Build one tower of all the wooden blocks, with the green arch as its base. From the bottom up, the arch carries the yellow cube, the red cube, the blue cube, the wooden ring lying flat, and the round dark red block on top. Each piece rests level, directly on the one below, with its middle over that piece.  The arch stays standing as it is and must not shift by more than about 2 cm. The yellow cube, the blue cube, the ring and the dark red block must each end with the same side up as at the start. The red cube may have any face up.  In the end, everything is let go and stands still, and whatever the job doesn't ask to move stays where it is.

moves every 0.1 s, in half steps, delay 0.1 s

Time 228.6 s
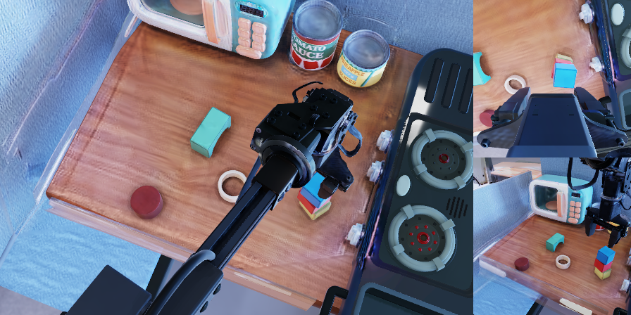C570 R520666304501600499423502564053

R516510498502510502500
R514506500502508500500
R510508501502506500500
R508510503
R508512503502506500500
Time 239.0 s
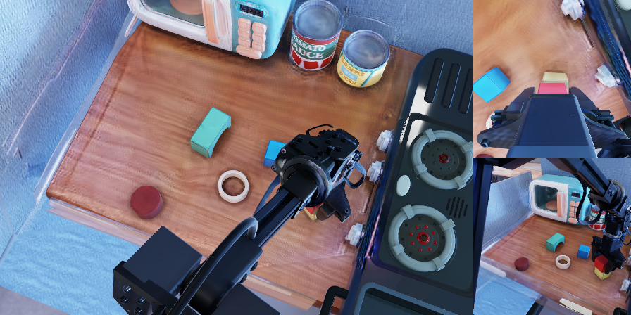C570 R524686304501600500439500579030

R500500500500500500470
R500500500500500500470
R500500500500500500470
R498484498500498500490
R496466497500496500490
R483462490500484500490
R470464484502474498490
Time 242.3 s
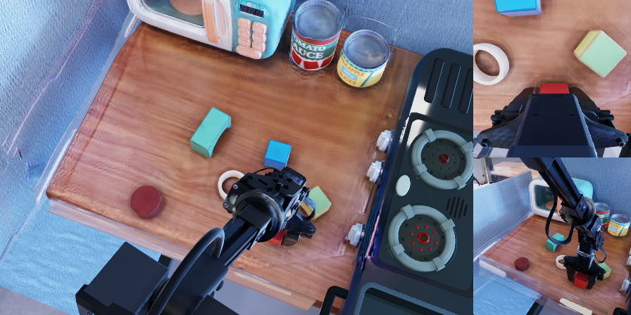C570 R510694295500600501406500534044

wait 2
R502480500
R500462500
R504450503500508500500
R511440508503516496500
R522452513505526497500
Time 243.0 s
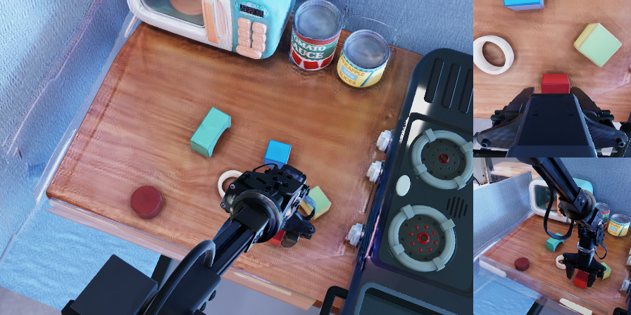C570 R510687294499600499407500536044

R530462518507534495500
R532476519505538497500
R534482517505538497500
R538488515505536497500
R536492515505536497500
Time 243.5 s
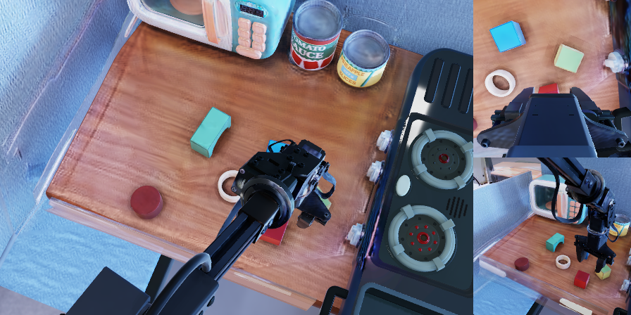C570 R517680300504600505421501562044

R537500513503536496500
R533504513502530498500
R523502507502518498500
R518506504500516500500
R520506505500516500500
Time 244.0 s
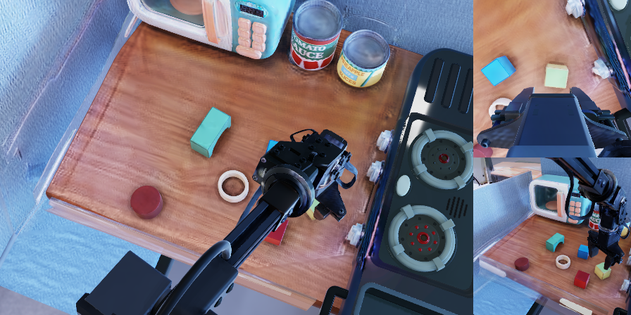C570 R522681303507600505436500577044

R519508507502514498500
R514504502500510498500
R510506501500508500500
R508510501502506500500
R508514501502506500500
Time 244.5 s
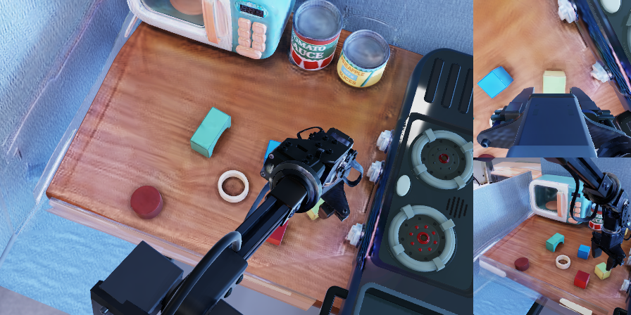C570 R524683304507600505440501580044

R506510499500506500500
R506506499
R506502499
R504500499
R504498499
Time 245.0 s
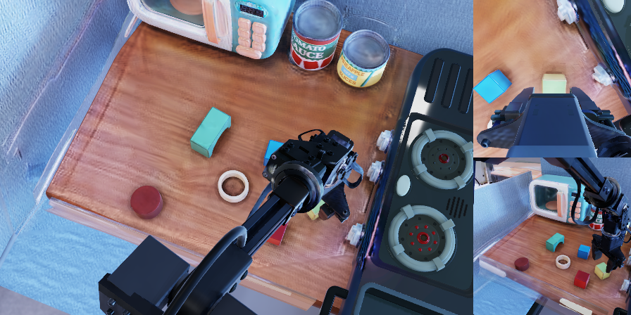C570 R524684304507600504441501581044

R506498499
R504498499
hold
hold
hold
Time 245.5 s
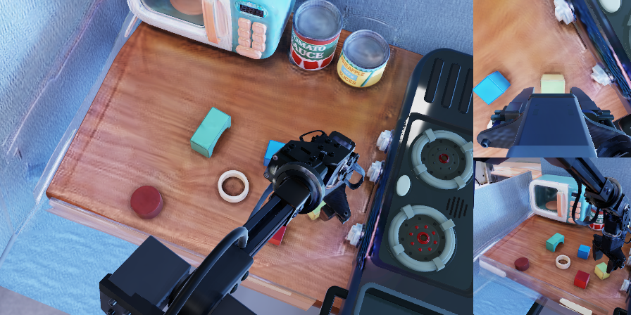C570 R525684304507600504442501582044

R500514498
R497526495
R495532493
R495534491
R495532491
R493528493
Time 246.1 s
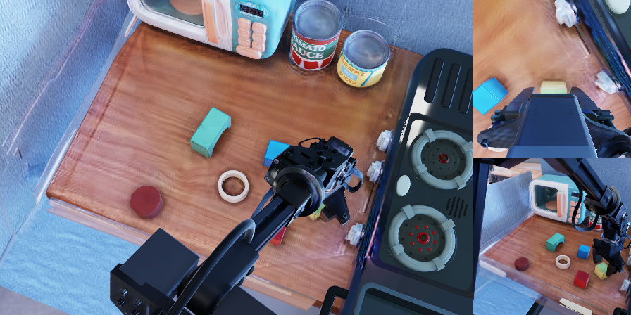C570 R525690304509599506442500582044

R495522493
R495518495
R497510495498500502460
R497506495498500502460
R496502497498500502469
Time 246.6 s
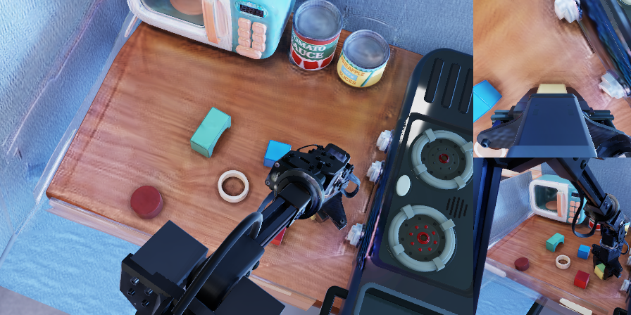C570 R525693304509599506443500582031

R497504495498500502469
R497504495498500502469
R496480499
R494460499500498500490
R480434513500490500490
R466416529502482498490
R454432540504478499490
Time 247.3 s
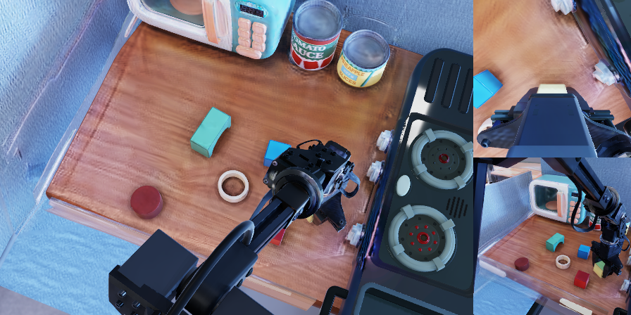C570 R522685303506600502441502581031

R444448551504476499490
R438460550502476500490
R457474534502482498490
R455484536502482498490
R444488543502480500490
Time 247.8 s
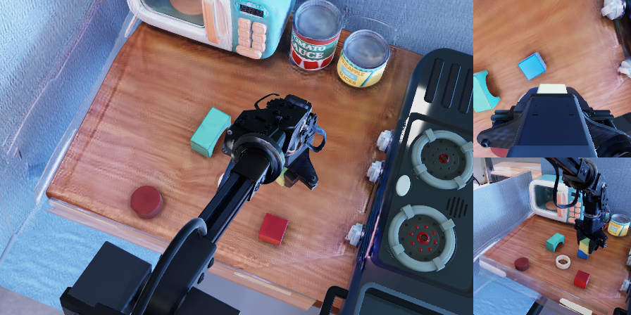C570 R512678312506600505429501571031

R434490549502476500490
R451492535500482500490
R451500533500484500490
R444510539500484502490
R442510540500482500490
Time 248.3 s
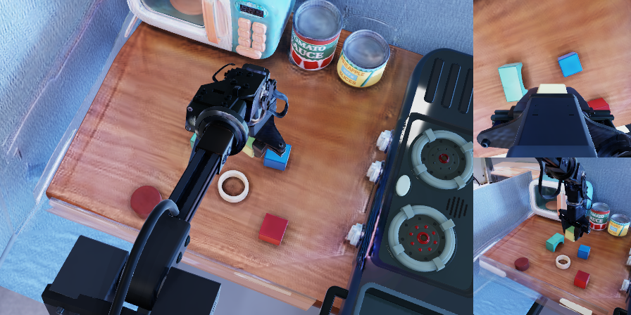C570 R501676322506599508420500560031

R458506528500488500490
R465508521500490500490
R469510520500492500490
R471510520500492500490
R473510518500492500490
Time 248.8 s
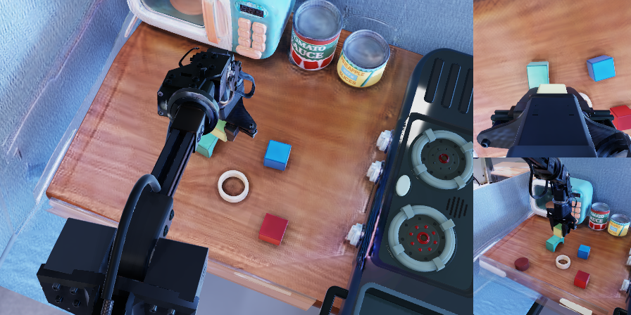C570 R493679327505600507416501554031

R480508515500494500490
R486508510
R491510507
R494512503
R493512505
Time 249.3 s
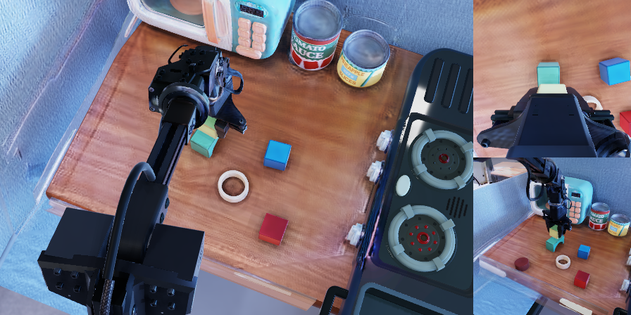C570 R491682329505600507415501552031

R494510503
R494506503
R493500505
R495498503
R495498503
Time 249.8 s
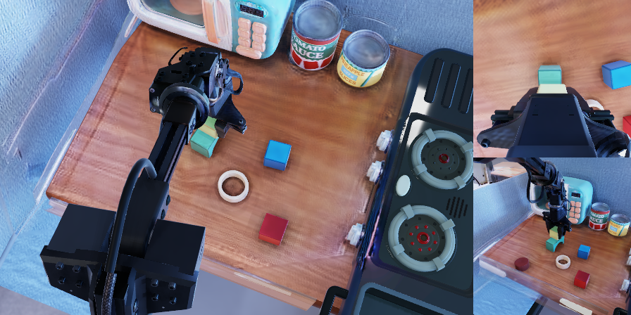C570 R490683329505600507415501552031

R495498503
R494498503
R495498503
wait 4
R500506498
R501512496
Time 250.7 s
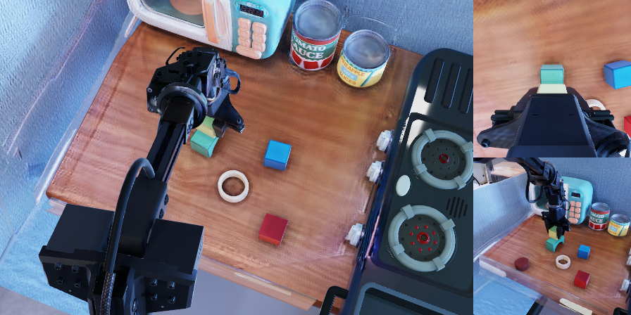C570 R490683329505600508414500552031

R500512498
R499514496
R501512496
R501510496
R500506498498500500515
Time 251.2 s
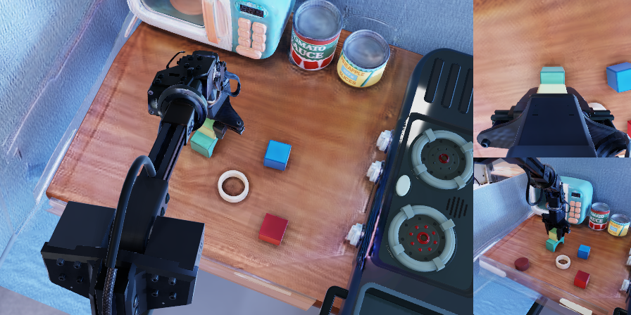C570 R490685330505599509414500552031

R500504498498500500515
R499504496498500500513
hold
hold
hold
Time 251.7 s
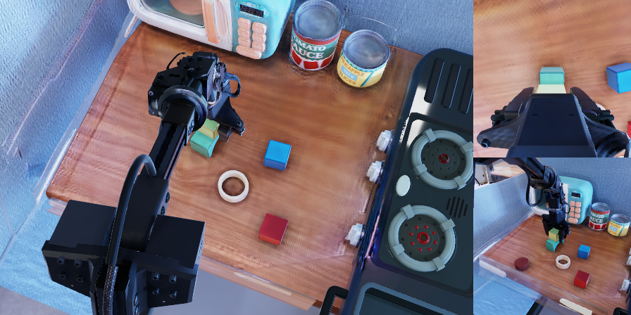C570 R490685329506599508414501552045

hold
R500480498498500500510
R500458500500500500510
R510434485500498502506
R520418471500494502500
R532430458502494502500
R541452449502496502500
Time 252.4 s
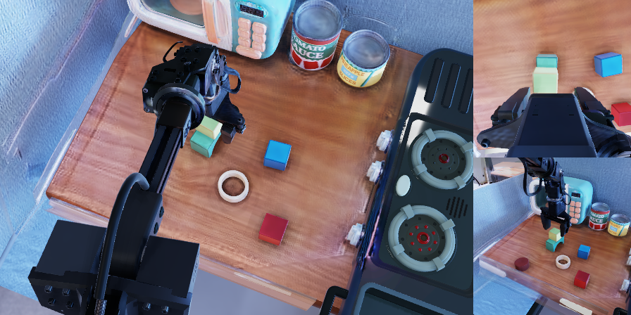C570 R492674324506600506412502547054

R545468438497496504500
R530478460
R530490460500500502500
R536500444497494504500
R543502435497494506500
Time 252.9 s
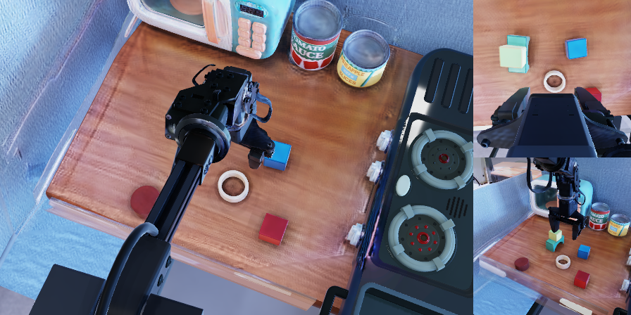C570 R499671311504600501409503541054

R532496460
R531510464502502502500
R532524456502496502500
R533528452499498504500
R522514471
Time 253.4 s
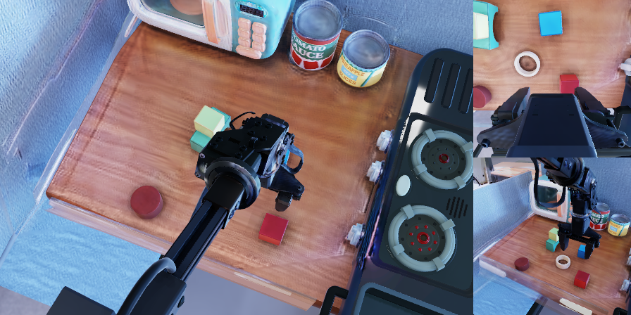C570 R507676300502600499407502537054

R517516482502500500500
R512524484
R510524483500500502500
R510520487
R510514489500500502500
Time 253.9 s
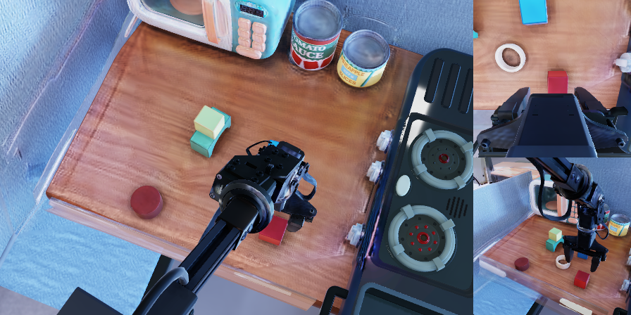C570 R510679296502600501407502536054

R507516491
R507516495
R505516497
R503516496502498502500
R503514494
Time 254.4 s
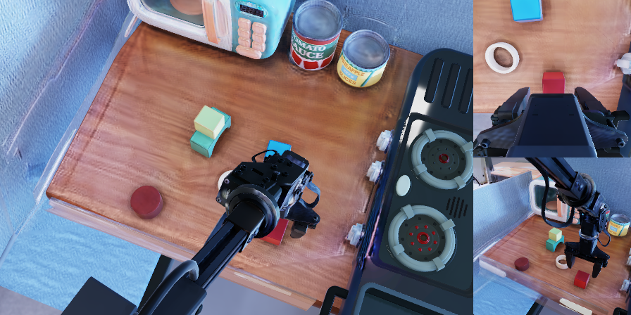C570 R510683295502600500406502534054

R503508496
R502504498
hold
hold
R502512500500504500500
R502526498
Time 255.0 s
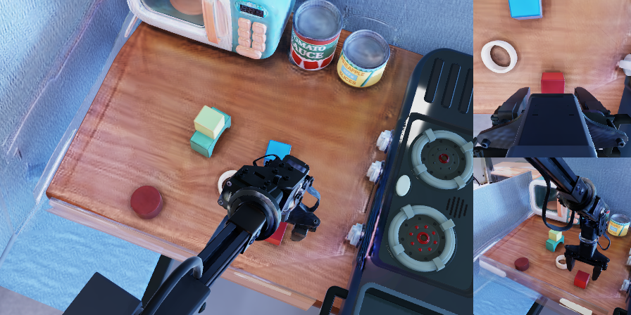C570 R511685295502600501406501534054

R500532498500504502500
R501532496
R503526496
R501522496
R500516498
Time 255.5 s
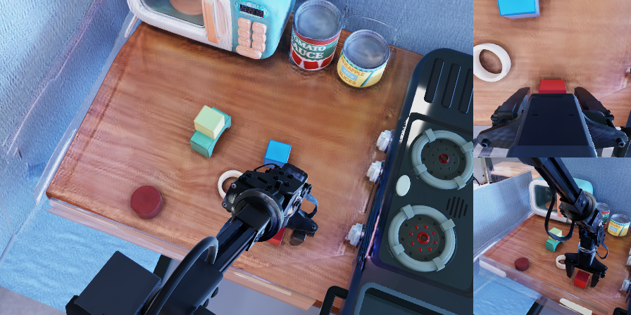C570 R511692295501600500406501535054

R500514498
R500508498500504500460
R500502498500504500460
R502500500500502500460
R502500500500502500470
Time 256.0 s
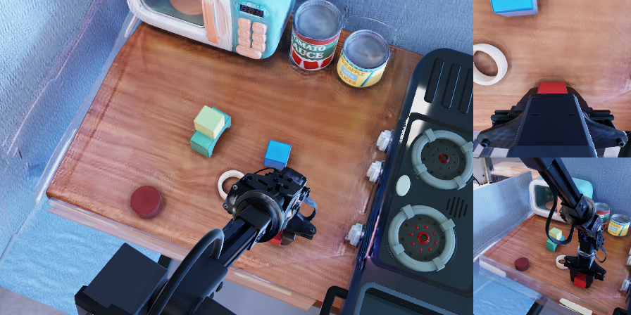C570 R511693295501600500406501535030

R500500500502502500470
R502500500502502500470
R502480502
R500460502
R490436517500504500490
R481416534502506500490
R471416561504508499490
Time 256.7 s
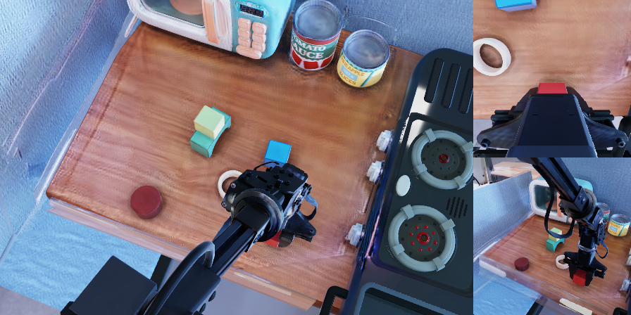C570 R509685295499600497409501540030

R454424580504506499490
R448448580504502499490
R450468572502502498490
R451478564500502500490
R468490540
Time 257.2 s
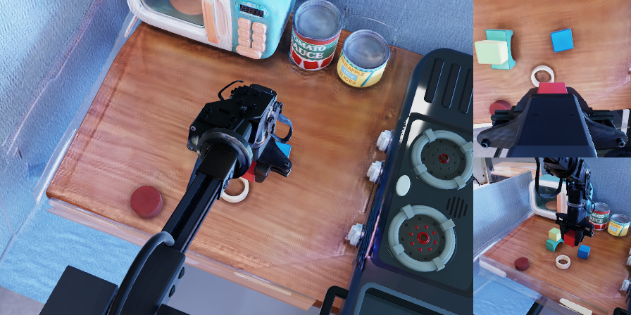C570 R500671313501600501413501549030

R468496540500498502490
R463498549498504502490
R460500553
R469502532
R476504525500500500490
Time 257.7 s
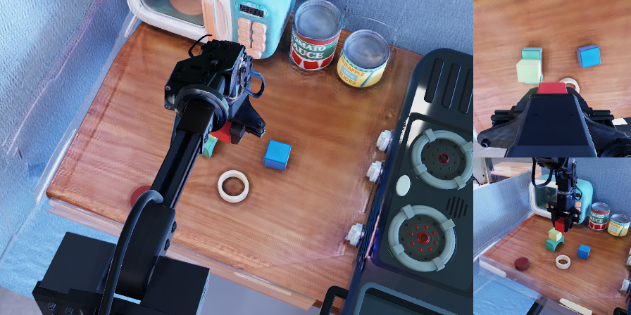C570 R494671323501600500413501549030

R478506525
R478508525
R481508522
R484506516498500502490
R489508509
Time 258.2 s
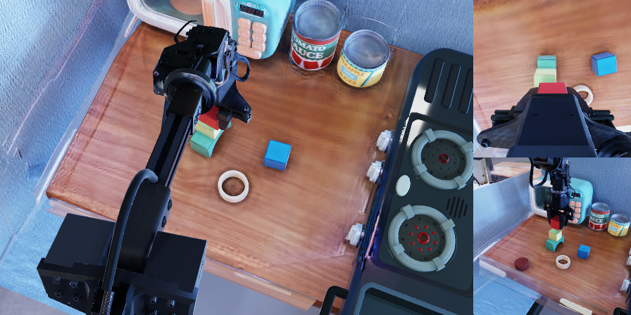C570 R491673328501600500414501552030

R491510505
R494510503
R494512503
R494510503
R494506503
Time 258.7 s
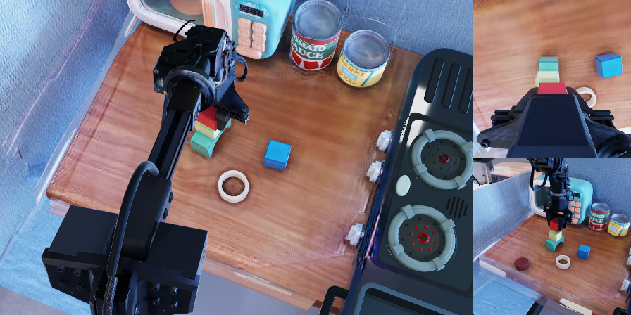C570 R491676329501600499414501552030

R494500503
R494498503
R494498503
R494498503
R494498503
R495498503
hold
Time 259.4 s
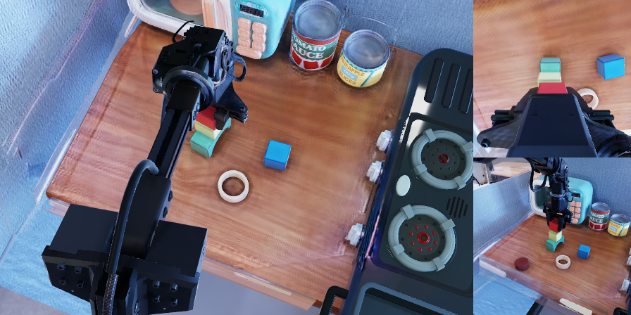C570 R490676329501600499414501551030

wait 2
R500506498
R500510498
R498510498
R499514496
R500510498
R500508498
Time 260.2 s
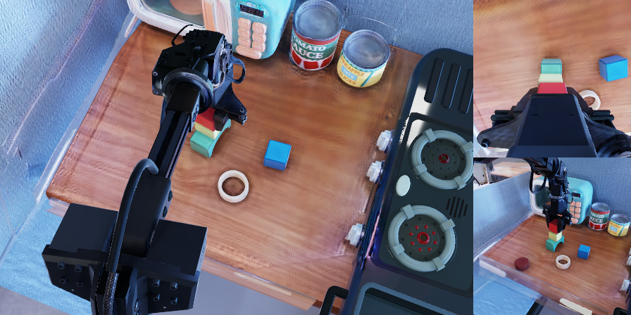C570 R490678329501600500414501551030

R498506498500500500515
R498504498500500500515
R500504498498500500512
hold
hold
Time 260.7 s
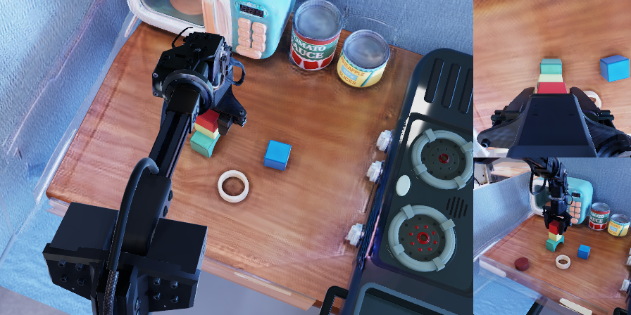C570 R490679329501600500414501551043

hold
hold
R500480500500500500512
R500460500500500500512
R504432499500496500507
R510412499502494500500
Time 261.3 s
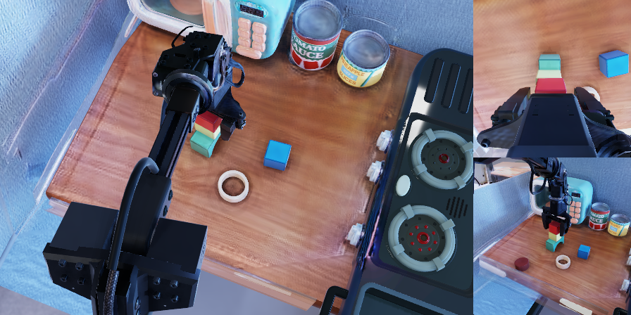C570 R490675327500600496414502551054

R542414492506488499500
R572430480504484499500
R578478477502490500500
R576520478502494500500
R566538477500492500500
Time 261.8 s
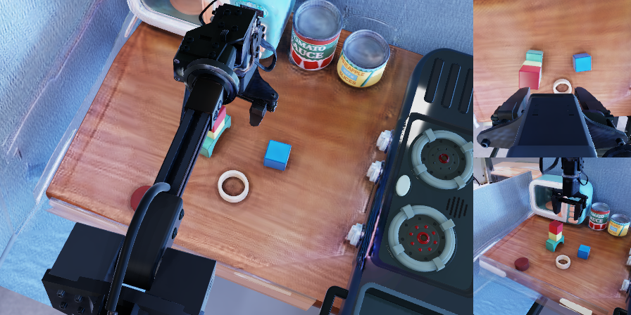C570 R501663325501600500408501540055

R553552479500490500500
R545556482500492500500
R537554483498494502500
R524532489
R515526492500498500500
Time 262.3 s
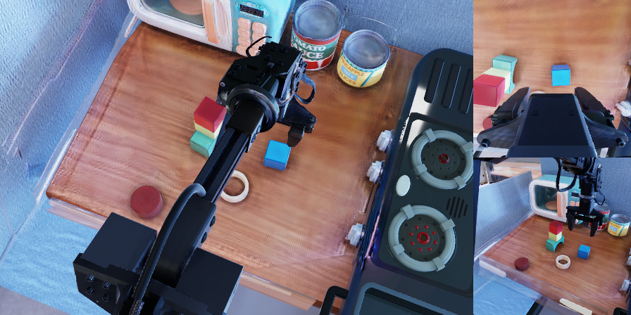C570 R510674322501600500406501533055

R513528494502496500500
R513530492498496500500
R513526494
R511520495500496500500
R509516495
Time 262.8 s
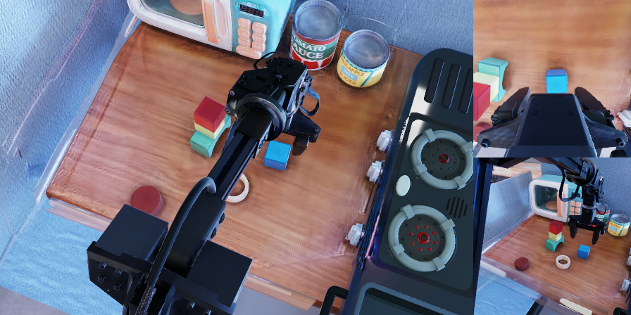C570 R511680321501600501405501530055

R511514495
R509516495
R507518495
R507514493
R507508495
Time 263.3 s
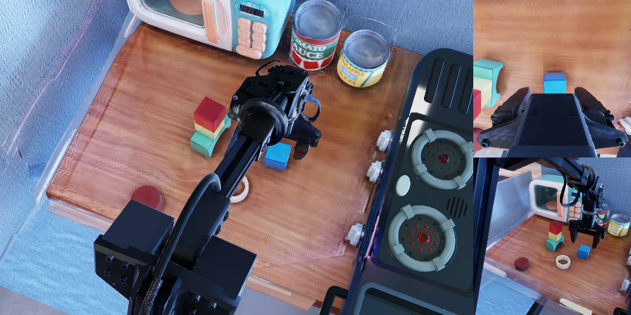C570 R512683321501600501405501530055

R506504497
R506502497
R506502497
R506500497
R505500497
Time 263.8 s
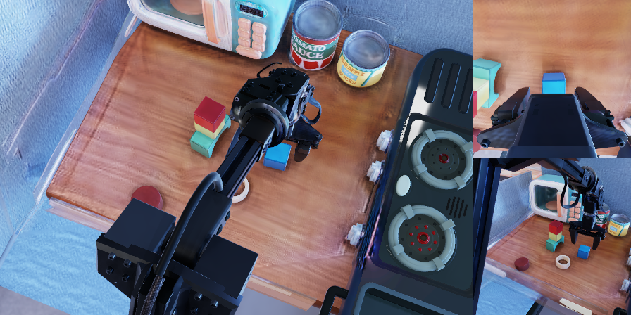C570 R512684321501600501405501530055

hold
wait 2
R502512500
R500526500
R498532498
R498532498498498502500
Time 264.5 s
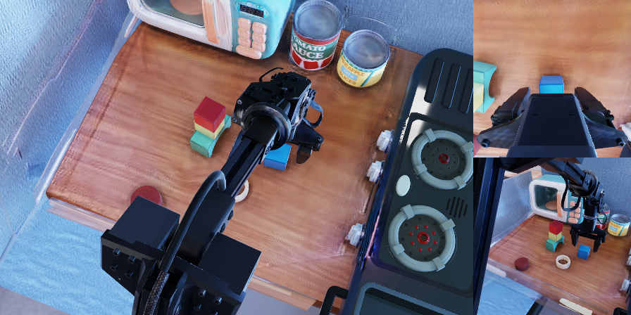C570 R513688321501600501405501530055

R498526498
R498522498
R498516498
R498514500
R500508500500500500460
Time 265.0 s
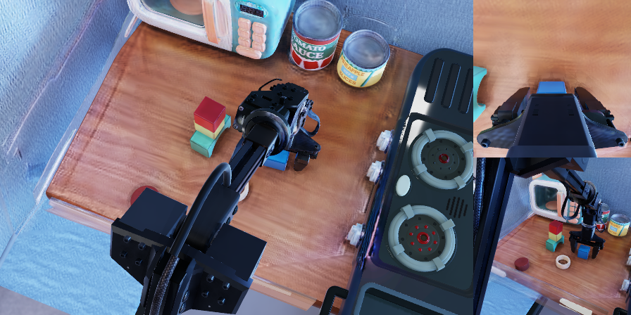C570 R513693321501600501404501529055

R500504500500500500460
R500500500500500500460
R500500500500500500470
R500500500500500500470
R500500500500500500470
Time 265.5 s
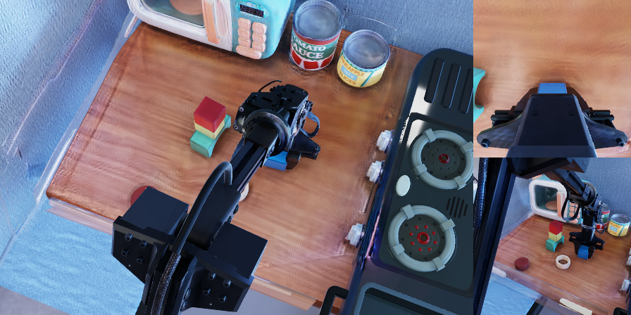C570 R513693321501600501404501529030

R498480500
R500462502
R494436503500506500490
R491414507502510498490
R482396514504514499490
R473390516504516499490
R452398526505516497490
